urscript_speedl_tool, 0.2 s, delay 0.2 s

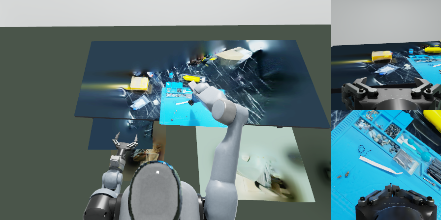R 165 1242 697, -9 96 27, 82 -8 57, 2. L -238 1157 450, 15 26 95, 99 2 -16, 103. Camera 1286, -1 89 46, 100 1 0

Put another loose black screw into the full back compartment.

speedl(in_tool([0.143, 0.020, 0.046, -0.20, 0.23, -0.18]), a=5) # right
rq_move(253) # right
speedl(in_tool([0.000, 0.000, 0.000, 0.00, 0.00, 0.00]), a=5) # left
rq_move(0) # left
